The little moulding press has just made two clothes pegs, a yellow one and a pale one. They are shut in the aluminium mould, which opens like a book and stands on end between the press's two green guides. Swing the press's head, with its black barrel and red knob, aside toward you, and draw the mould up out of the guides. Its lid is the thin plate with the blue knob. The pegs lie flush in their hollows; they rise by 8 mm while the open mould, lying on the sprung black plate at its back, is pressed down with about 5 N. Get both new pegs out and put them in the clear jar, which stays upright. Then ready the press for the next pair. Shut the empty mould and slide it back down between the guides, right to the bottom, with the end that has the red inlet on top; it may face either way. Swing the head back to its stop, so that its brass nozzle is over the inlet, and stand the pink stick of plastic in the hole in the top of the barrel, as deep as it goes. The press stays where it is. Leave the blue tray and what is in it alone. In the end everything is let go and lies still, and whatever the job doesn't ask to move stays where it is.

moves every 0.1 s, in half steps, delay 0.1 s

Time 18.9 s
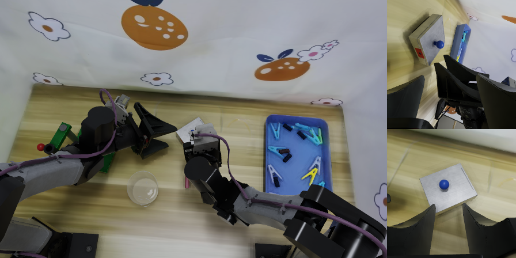C567 R505700325480537591598501521041 L490692322579539548532408522079

R496494507 L501492504
L502492506
L503494503
L501496504
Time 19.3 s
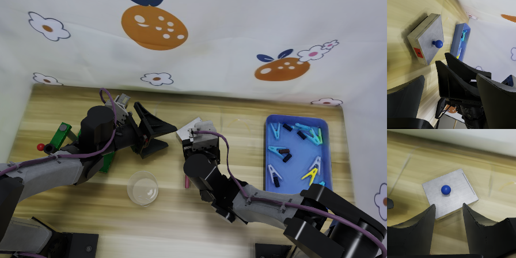C567 R505700326480537591598502521041 L490691323579538548532408521079

hold
hold
R497504511 L500500500505502505460
R493508521500498500500 L498500499510506508460
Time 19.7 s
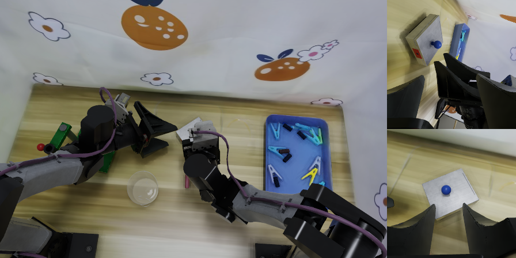C567 R504700327480536591598502520041 L490691323579539548533408520050

R489516534499494498500 L496500499521512515460
R485522542499492498500 L493500498527518522477
R483522536499490496500 L493500498534522526484
R485518527499490496500 L493498498539524527500
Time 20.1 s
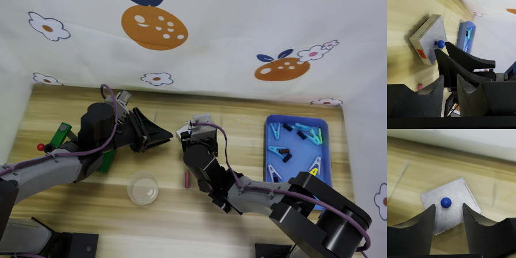C567 R502703334479536591598502522041 L489692322578542546544410507016

R489510511499492498500 L493498498539524529500
R493506504499494498500 L493500498539524529500
R497506497 L493500498541524528500
R499506496 L493502498541524528500
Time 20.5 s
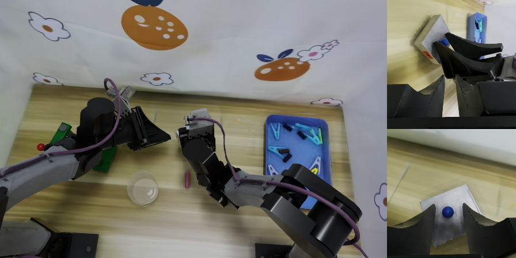C567 R501703336477536590597502524041 L487692321578545543556418486016

R499506498 L493504498540524531500
R499506498 L492502502540524531500
R501506498 L494502502542524530500
R501506498 L496502501542524530500
